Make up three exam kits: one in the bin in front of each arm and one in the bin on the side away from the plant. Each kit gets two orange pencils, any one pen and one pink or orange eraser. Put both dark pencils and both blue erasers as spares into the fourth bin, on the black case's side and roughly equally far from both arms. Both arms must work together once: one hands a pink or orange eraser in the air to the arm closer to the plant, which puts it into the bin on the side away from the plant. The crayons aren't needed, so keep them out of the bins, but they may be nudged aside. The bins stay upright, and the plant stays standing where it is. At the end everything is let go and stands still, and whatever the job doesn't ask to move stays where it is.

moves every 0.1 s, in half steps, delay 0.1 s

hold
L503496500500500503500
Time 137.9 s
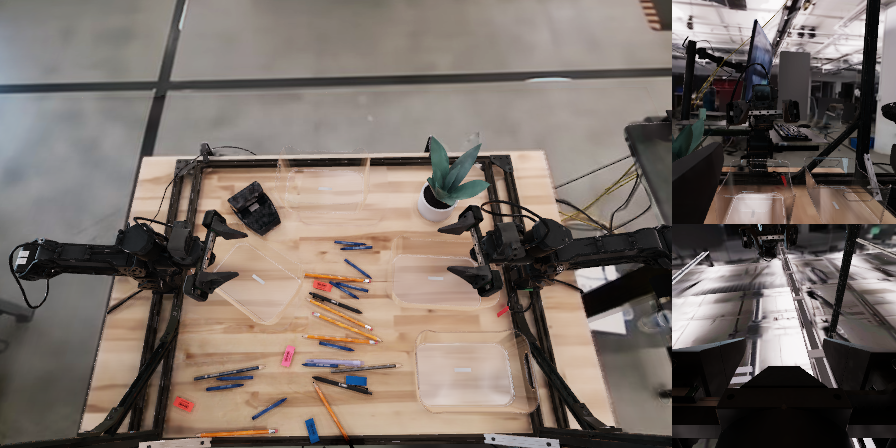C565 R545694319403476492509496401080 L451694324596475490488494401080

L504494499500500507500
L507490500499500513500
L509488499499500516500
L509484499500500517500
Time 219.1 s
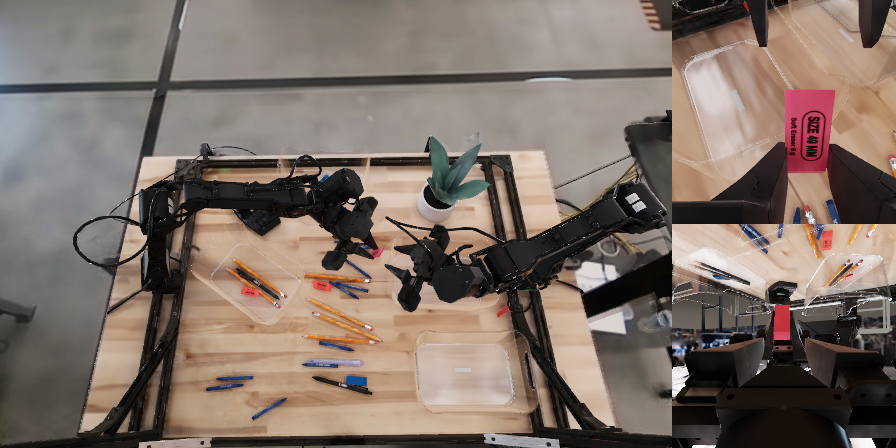C565 R523714323425550543450500413042 L517723333568561460451498413018

hold
hold
R495502503500500500493
R489506505500500500493
R489508508
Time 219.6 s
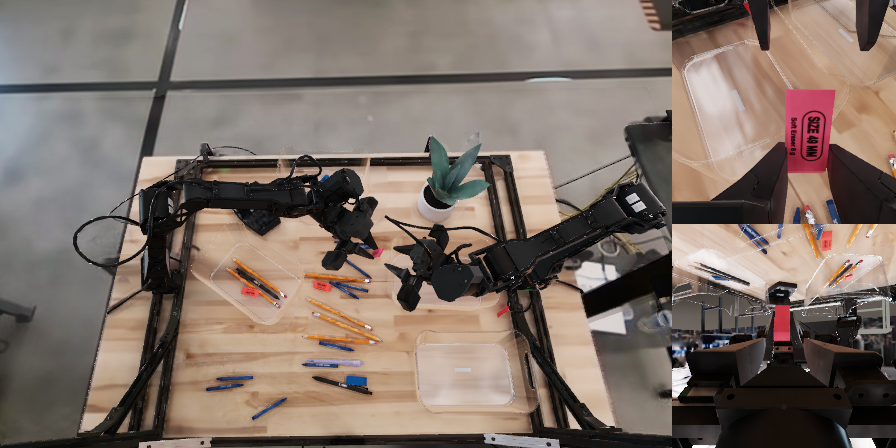C565 R522714323425551543451500413038 L517723333568561460451498413018

R490508507
R490508507
R492508506
R492506506
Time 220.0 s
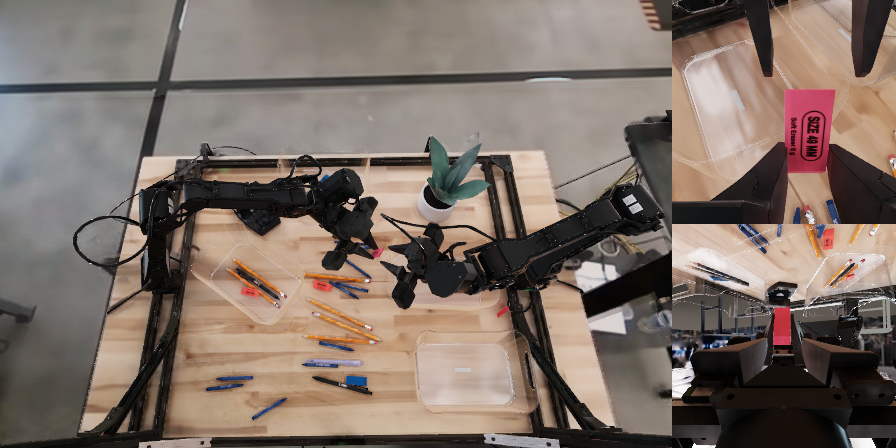C565 R520716325425550543451500413036 L517723333568561460451498413018

R492508506
R492506506
R493506505
R493506505
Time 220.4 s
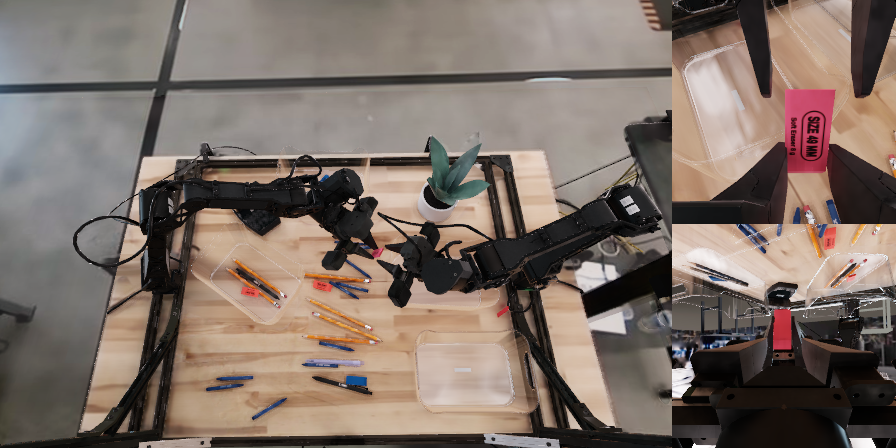C565 R518717326425551543451500413036 L517723333568561460451498413019

R493506505
R493506505
R493508505
R493506505
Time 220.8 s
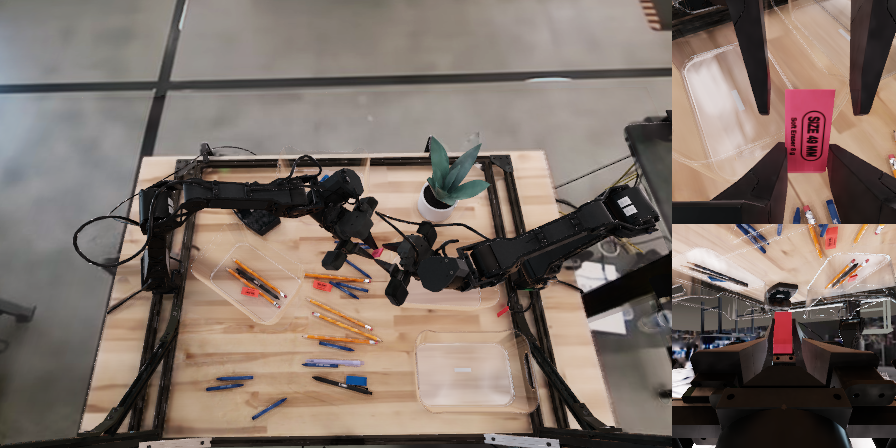C565 R517718327425551543450500413036 L517723333568561460451498413019

R493506505
R497504502
R498504501502500499464
R500502500502500499464
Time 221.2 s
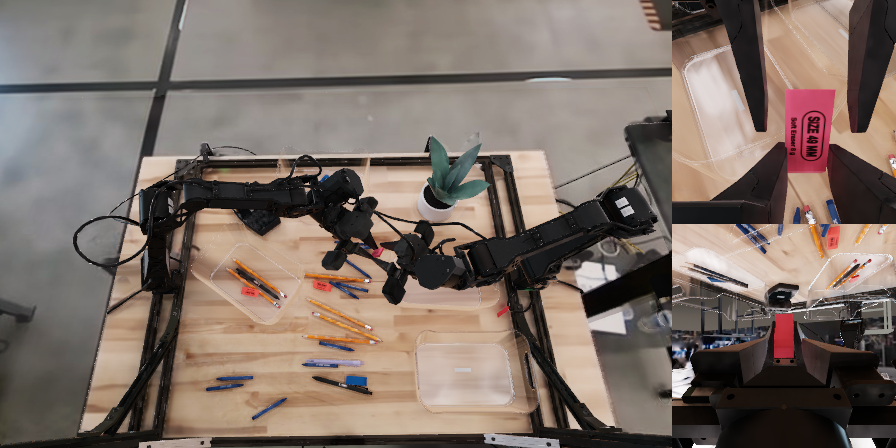C565 R516718327425551543450500413029 L517723333568561460451498413019

R500502500500500500477
R500500500500500500482
R500502500500500500482
R500500500500500500482
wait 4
L500500500500500500533
L500500500500500500533
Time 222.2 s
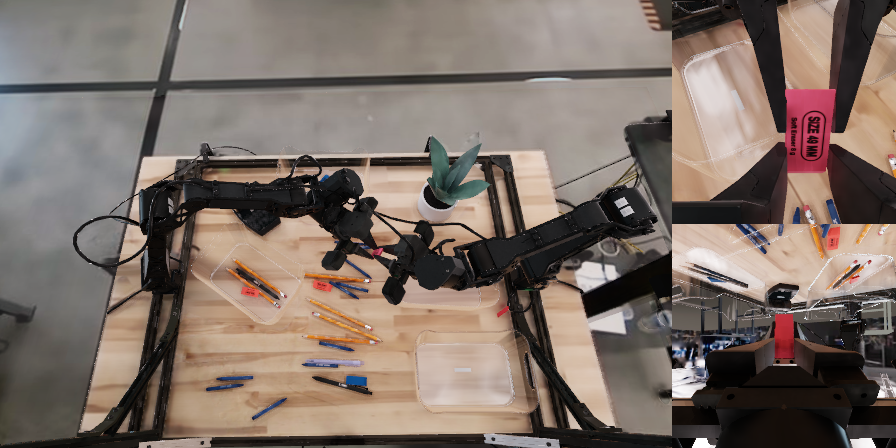C565 R516719327425551543450500413018 L517723333568562460451498413021

L500500500500500500527
L500500500500500500508
hold
hold
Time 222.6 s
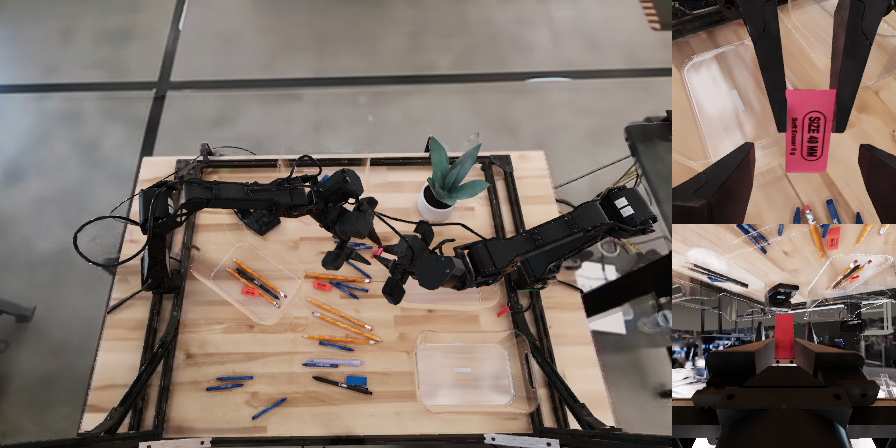C565 R516719327425551543450500413018 L517723333568561460451498413049

hold
L491494504500500500530
L484486509500500500530
L478482510500500500519
L478484510
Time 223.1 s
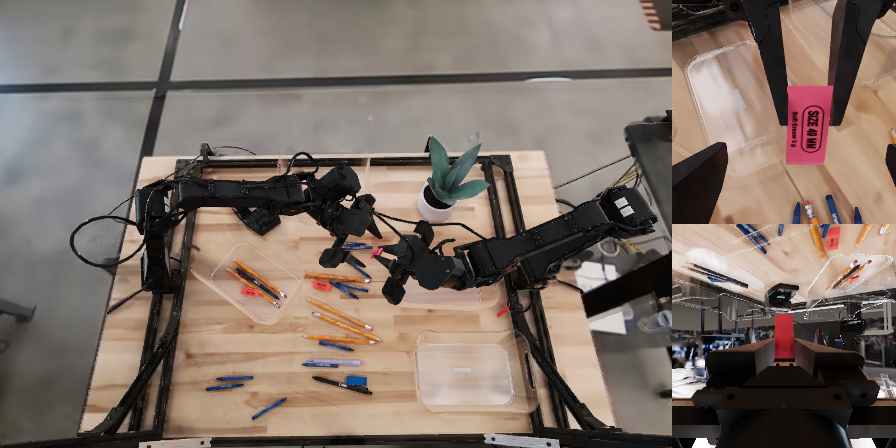C565 R516719327425551543450500413018 L516721334568561460451498413077

L487490506
L497496502
hold
hold
